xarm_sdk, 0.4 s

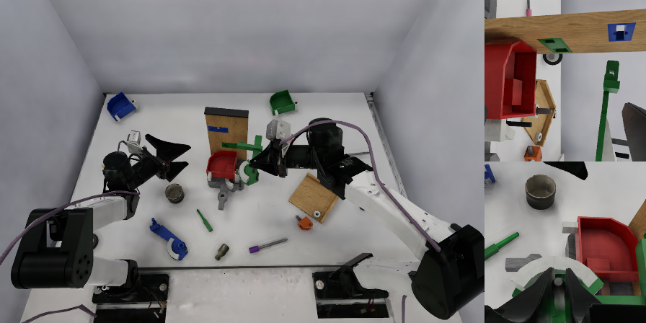R 266 -34 240, 17 96 -23, 98 -15 9, 8. L 341 167 160, 74 -65 -14, 0 -22 98, 92. Camera -109 9 852, 53 -2 -85, -2 -100 1
right.set_servo_cartesian([266.2, -34.1, 239.9, 157.6, -75.9, 102.9])
right.set_gripper_position(71)
left.set_servo_cartesian([341.5, 167.2, 160.3, 98.4, -9.2, 47.2])
left.set_gripper_position(847)

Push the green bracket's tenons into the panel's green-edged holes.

right.set_servo_cartesian([261.9, 4.3, 194.9, 179.6, -74.9, 82.7])
right.set_gripper_position(0)
left.set_servo_cartesian([341.5, 167.2, 160.3, 98.4, -9.3, 47.3])
left.set_gripper_position(850)
